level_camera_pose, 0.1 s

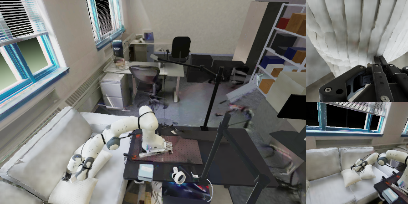R -796 1390 688, -47 87 -12, -49 -37 -79, 0. Camera 1506, 0 59 81, 100 0 0
R301848422453587488451463421000

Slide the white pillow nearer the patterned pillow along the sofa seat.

R302849422454588488450463421000
